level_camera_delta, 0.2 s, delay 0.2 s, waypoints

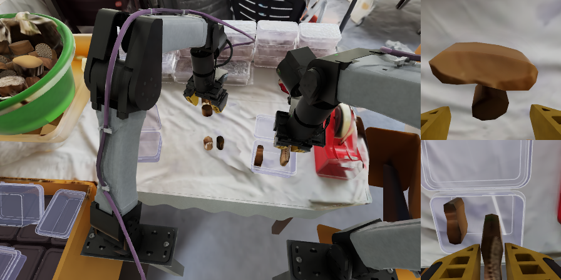R 162 456 300, -5 99 14, 97 8 -23, 17. L -37 506 490, 0 100 0, 89 0 -46, 65. Camera 548, -4 82 58, 100 5 0

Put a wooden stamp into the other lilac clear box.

R499502505501499500483 L500513502499500500499
